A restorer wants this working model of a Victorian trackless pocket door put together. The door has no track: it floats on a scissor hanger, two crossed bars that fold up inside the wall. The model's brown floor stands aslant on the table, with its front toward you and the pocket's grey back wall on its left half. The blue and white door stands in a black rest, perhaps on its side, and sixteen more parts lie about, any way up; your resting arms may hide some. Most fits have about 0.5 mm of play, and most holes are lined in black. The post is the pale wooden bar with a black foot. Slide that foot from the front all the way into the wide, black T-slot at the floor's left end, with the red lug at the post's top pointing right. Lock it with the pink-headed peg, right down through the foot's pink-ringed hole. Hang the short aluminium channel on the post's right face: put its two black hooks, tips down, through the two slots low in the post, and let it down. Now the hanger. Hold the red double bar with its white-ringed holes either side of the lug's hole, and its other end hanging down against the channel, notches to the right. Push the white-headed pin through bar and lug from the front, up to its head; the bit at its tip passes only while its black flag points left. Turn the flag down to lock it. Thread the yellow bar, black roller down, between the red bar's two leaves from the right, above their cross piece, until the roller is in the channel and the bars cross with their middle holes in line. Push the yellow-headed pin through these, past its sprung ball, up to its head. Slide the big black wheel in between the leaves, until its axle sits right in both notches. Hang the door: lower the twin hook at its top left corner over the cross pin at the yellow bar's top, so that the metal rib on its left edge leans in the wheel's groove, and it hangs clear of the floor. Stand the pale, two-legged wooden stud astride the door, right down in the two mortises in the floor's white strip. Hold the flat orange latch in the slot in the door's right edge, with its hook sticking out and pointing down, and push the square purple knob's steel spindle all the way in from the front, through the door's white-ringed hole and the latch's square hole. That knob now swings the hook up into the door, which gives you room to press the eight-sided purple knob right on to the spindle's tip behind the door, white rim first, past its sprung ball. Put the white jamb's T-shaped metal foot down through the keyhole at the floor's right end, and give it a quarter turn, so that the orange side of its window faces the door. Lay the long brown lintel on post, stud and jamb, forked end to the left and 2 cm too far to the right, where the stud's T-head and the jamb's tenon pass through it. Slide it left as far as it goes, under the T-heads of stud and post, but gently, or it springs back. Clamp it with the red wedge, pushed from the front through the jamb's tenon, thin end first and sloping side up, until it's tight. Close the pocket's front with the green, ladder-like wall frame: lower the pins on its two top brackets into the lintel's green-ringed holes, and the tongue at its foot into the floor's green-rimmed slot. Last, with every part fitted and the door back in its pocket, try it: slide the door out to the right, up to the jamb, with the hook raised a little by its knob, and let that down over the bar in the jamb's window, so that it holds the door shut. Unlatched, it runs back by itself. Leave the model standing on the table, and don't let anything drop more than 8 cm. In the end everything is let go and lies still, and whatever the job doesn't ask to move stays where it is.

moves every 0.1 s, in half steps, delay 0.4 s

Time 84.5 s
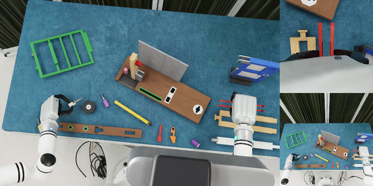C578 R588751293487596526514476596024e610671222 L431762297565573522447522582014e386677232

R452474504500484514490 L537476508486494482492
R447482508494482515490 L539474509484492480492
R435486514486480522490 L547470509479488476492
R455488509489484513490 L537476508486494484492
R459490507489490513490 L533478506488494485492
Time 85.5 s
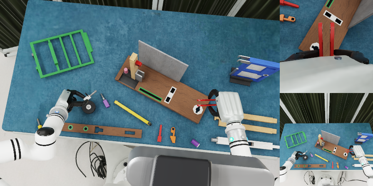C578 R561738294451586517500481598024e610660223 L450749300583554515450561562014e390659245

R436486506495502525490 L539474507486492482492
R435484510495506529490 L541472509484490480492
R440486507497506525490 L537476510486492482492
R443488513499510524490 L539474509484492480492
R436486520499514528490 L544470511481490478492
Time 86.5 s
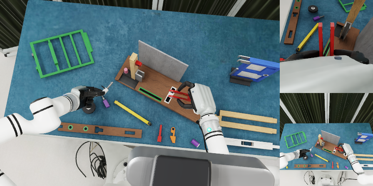C578 R532731300422560517514489598024e603671233 L468737304594530515466587535014e397649252

R453502542501520524490 L541474507481490478492
R457502529500514520490 L537476506486492482492
R461504529500514518490 L533482504486490484492
R466506536500518518490 L533480506484492484492
R462506533500516518490 L537478506486494484492
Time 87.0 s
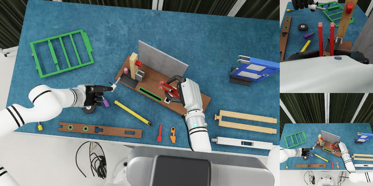C578 R521730308415544530529492595024e594683238 L478731306597517519479596520014e399650254

R476504519499508510490 L521488504491494491492
R482504516499506508490 L518492502493496493492
R482502518501508510490 L517490504493496491492
R480504516501508510490 L519488504493496491492
R484502514499506508490 L514492502493496493492
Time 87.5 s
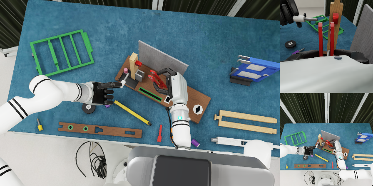C578 R514731315414533540541496591024e582693241 L485726307597507524490599508014e401654256

R487502512499506506490 L512494503493498495492
R487502510501506506490 L512494503495498495492
R487502510501504506490e477496513 L512494503495498495492
R489500509501504506490e480492514 L510494503495496495492
R491502509 L508496503496498496492
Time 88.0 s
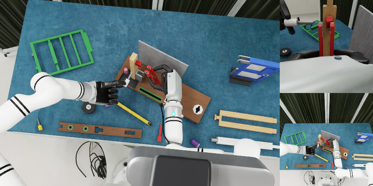C578 R510732320415527545547498588024e576696243 L488724308596503526496600502014e402656257

R496502504 L506498501
hold
hold
hold
R494506499
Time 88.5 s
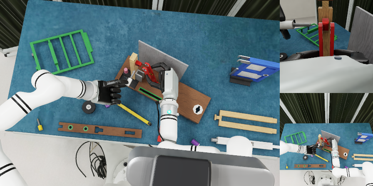C578 R508732322416524548549499587024e571696244 L490723308596501528499600499014e403657258

R492510499498500498490
R492506499
R498502500
R496500504
R491500507
R485500506e482486516
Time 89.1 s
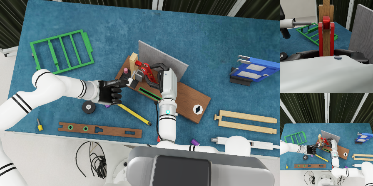C578 R507733322416525548549500587024e570697245 L490723308596501528499600499014e403657258

R485502506e480484516
R493500505
R500498504
hold
hold
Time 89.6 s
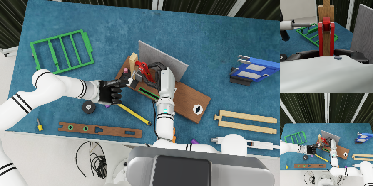C578 R504734323416525548549501587024e568696246 L490723308596501528500600499014e403657258

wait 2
R500500502 L502500504502500504492
R496500504 L503502508503502506492
R493500505 L503504510503504508492
R488500503 L501506510503504510492
R488502501e483488512 L502504504501502508492
R490502501e482486514
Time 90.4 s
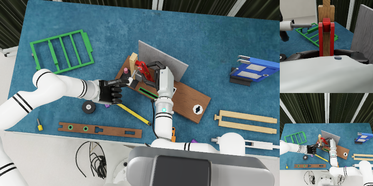C578 R504733324416525548550500587024e566694248 L491723309596502527498600500014e404656259

R496502502 L496504498
L494504501
L496504500
L496504498
L496504498
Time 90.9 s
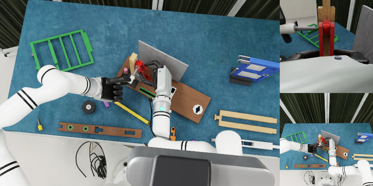C578 R502733325416525548550500587024e564693249 L492723310596505526494600501014e406655260

L496502498
L496502500
L496502500
L496502500
L496502498
L496502498
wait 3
L500502502497500494492
L503502506495500489492
L505502505495498491492
hold
L504498502500500500492
L505498505500500502492
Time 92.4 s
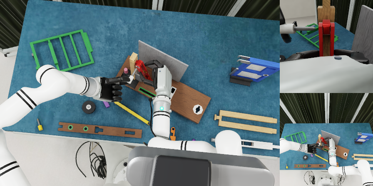C578 R502734325416525548549500587024e564692249 L491723311597503526497600500014e406656260

L505498507502500504492
L505500507
L505500507
L505500509498500498492
L507500507497500494492
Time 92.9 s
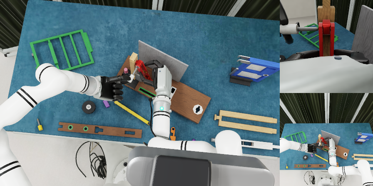C578 R502734325416525548549500587024e564692249 L492723312596503527497600499014e407658261

L507498509497498492492
L503498508
hold
hold
hold
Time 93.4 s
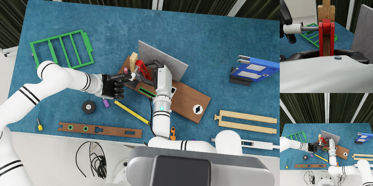C578 R503734325416525548550500587024e564692249 L493723313597501526499600499014e408659262

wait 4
R498498498502502500490 L500500502503500508492
R496498498 L500500502508500515492
L498502502503502506492
L500502500495502493492
Re495486509 L502502500490498487492
Re495484511 L500502500493500489492
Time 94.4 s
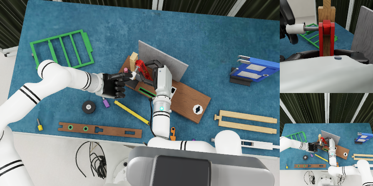C578 R502733324416525549550499587024e563692249 L494723314596504528496600500014e409660262

L502502502498500502492
L502502504503500512492
L500502500505502511492
hold
L500502496
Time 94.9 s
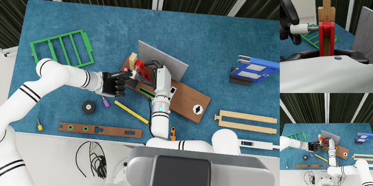C578 R502733324416525549550499586024e562691250 L494723315596499528502600496014e409661262

L500502496
L498502498
L498502496
L500502496
L500502496
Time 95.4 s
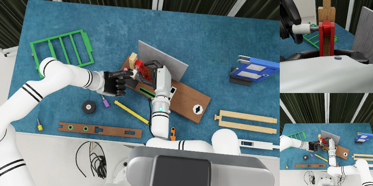C578 R502733324416525549550499586024e562691250 L494723316596503527497600499014e411659263

L500502496
L500502496
L500502496
L500502498
L500502498
R502502500 L502502500495502495492
L502504504493502489492
L505502505498498500492
L503502506508498515492
Re495488507 L503502506505502505492
Re495486509 L503502508495502489492
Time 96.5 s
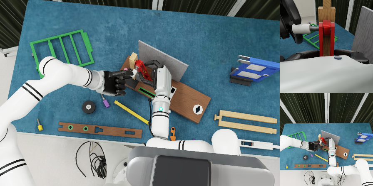C578 R502733325417525549551499586024e562691251 L495723316597500526500600497014e411660263

L503502506490498487492
L500502502495498495492
hold
hold
hold
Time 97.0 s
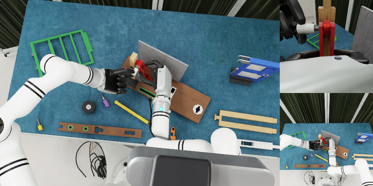C578 R502733325417525549551499586024e561689251 L496723318596500526501600496014e413661264

L500502502503498506492
L502502504505498511492
L503502506505500509492
L501502506503500506492
L503502506500500498492
Re495488507 L503502508497500494492
